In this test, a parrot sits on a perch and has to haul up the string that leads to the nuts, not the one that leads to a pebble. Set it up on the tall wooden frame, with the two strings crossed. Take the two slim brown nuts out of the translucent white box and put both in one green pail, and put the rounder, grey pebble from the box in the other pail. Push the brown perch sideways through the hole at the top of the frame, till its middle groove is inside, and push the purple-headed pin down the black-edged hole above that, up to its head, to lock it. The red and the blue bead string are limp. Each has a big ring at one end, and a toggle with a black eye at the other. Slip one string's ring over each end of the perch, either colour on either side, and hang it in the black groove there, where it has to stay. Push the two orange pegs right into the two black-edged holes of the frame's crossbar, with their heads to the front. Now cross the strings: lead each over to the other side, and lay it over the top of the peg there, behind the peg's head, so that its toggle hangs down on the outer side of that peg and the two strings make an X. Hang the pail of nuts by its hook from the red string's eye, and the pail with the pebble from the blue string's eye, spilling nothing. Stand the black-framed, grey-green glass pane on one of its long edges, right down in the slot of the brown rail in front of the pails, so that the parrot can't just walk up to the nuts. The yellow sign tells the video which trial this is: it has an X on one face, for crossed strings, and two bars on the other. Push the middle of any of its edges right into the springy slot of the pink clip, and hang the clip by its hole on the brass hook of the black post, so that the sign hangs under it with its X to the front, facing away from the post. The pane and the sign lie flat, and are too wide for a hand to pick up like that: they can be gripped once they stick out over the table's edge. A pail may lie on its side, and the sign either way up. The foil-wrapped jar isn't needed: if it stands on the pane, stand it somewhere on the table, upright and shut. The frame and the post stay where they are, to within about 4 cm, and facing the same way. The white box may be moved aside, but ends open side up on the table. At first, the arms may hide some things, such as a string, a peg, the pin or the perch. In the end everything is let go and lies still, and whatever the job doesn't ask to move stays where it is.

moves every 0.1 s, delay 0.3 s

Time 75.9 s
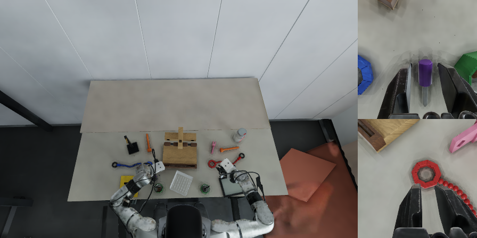C563 R555764307451570552573500569015e584709245 L470775294525597496546485412026e437727263

L500500500500500500492
L500500500500500500492
L500500500500500500492
L499491500
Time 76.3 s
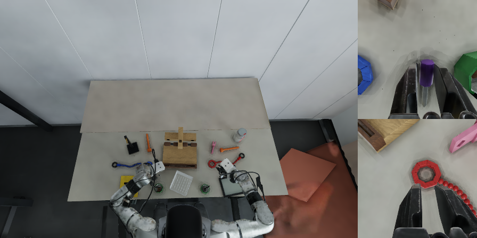C563 R555764307451570552573500569015e584709245 L470775294525597496546485412013e437726263

L497481500
L495471501
L495468500
L496470502504500494490
L497474503509500490490
L500472508515500485490
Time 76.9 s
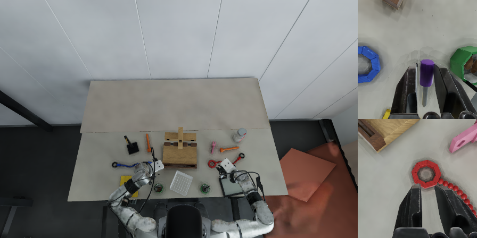C563 R555764307451570552573500569015e584709245 L469769295524597497546486412013e436723263

L503467512518501483490
L504461515519500483490
L504456516519500483490
L505452516519500482490
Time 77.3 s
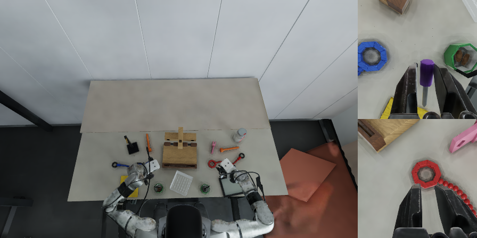C563 R555764307451570552573500569015e584709245 L467761295535594505545488412013e432720258

L505450515518499482490
L507446515517499482490
L508445515516499482490
L510444515515498481490
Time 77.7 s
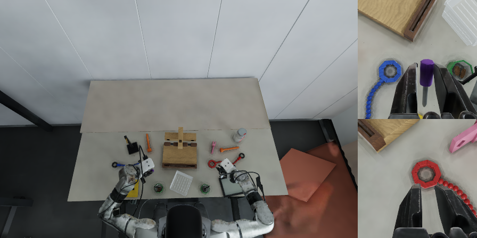C563 R555764307451570552573500569015e584709245 L469749300553582523545497411013e429721253

L512442515515498481490
L514441515514497481490
L515441515512497481490
L518443515511497481490
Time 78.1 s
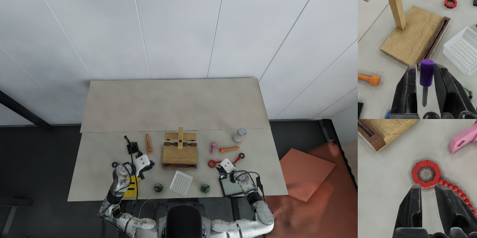C563 R555764307451570552573500569015e584709245 L473730305568563538546504411013e430721254

L520445516510496481490
L523449518509495481490e519492527
L525452519508495481490e523492527
L530460519507495482490
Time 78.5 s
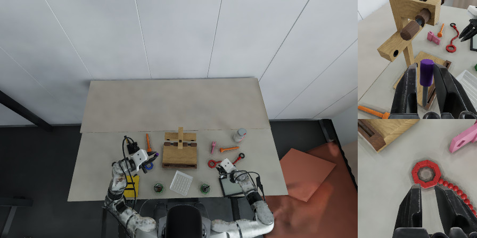C563 R555764307451570552573500569015e584709245 L479709311578539549550508414013e435720262

L535466519507494482490
L531479517506493485490
L526489514505493489490
L519494511504494493490
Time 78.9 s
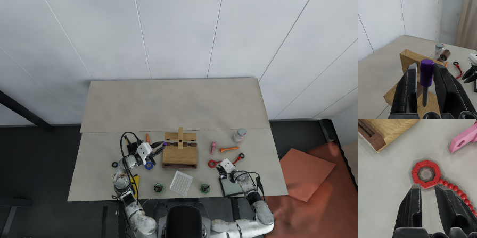C563 R555764307451570552573500569015e584709245 L490692318581514557557505418013e444719272

L516495509504495494490e511507502
L511496505503497497490e502503500
L513499501503500498490
L513501501502500498490
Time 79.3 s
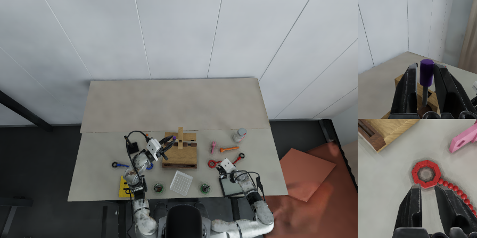C563 R555764307451570552573500569015e584709245 L499689323577500563563500423013e456723277

L512502502
L512501501502500498490
L511501502502499498490
L512502501
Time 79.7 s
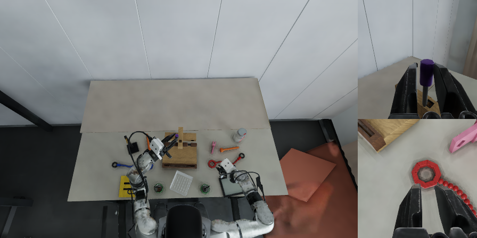C563 R555764307451570552573500569015e584709245 L502689325575496566566499425013e457725277

L510501501502499499490
L507500500
L506499499
L504498498
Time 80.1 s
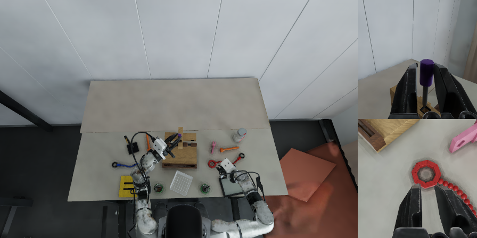C563 R555764307451570552573500569015e584709245 L504689326574493567567497426013e460727277

L504499498
L505499498
L505499498
L504499498
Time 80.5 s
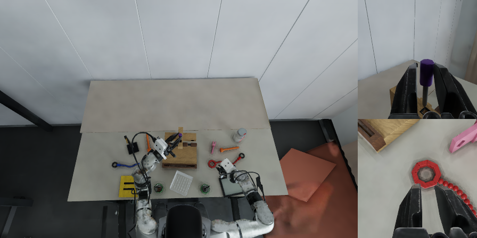C563 R555764307451570552573500569015e584709245 L505690326573492568568497427013e460728277

L502498498
L502498499
hold
hold
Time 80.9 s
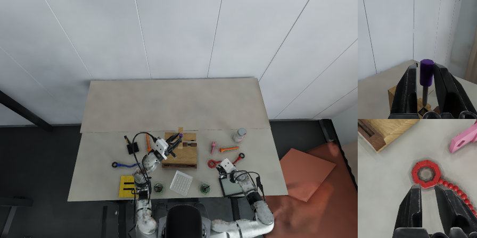C563 R556764307451570552573500569015e584709245 L505690326573492567567498426013e460728277

hold
hold
L499503501500500501490
L498505502499500503490
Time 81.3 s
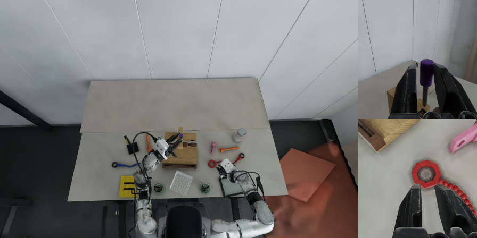C563 R556764307451570552573500569015e584709245 L506689325574492567567499426013e460728277

L497505501
L497504502
L498503501
L498502501
L498502501
L498502501
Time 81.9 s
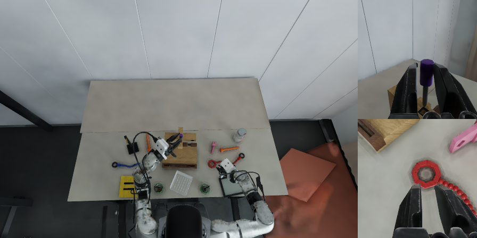C563 R556764307451570552573500569015e584709245 L506690326574494567567500426013e460728277

L499502501
L499502501
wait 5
L500502500
L500503499
L500503499
L500502498
L501502498
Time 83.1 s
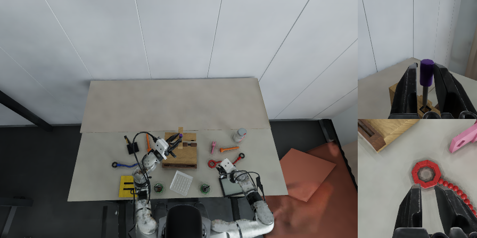C563 R556764307451570552573500569015e584709245 L505691326574495567567499426013e459728277

L501503498
L501506499
L501508499
L500510500
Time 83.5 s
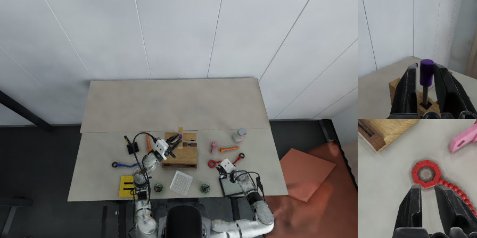C563 R556764307451570552573500569015e584709245 L505693326574495567567499426013e459729276

L500510499
L500510499
L500508499
L501506500
